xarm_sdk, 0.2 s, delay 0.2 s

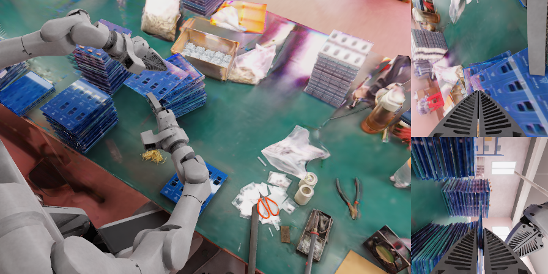R 479 310 190, 23 97 -1, 0 1 100, 11. L 573 346 253, 66 -12 -74, -71 22 -67, 0. Camera 105 -446 1089, 37 45 -81, 77 -64 0
right.set_servo_cartesian([479.3, 309.9, 189.9, 90.5, 0.0, 166.6])
right.set_gripper_position(81)
left.set_servo_cartesian([572.8, 346.0, 252.7, -137.7, 3.5, -104.1])
left.set_gripper_position(0)

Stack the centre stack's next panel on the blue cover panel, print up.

right.set_servo_cartesian([475.4, 311.7, 192.2, 90.1, -0.1, 156.0])
right.set_gripper_position(182)
left.set_servo_cartesian([573.1, 346.3, 252.7, -137.8, 3.5, -104.0])
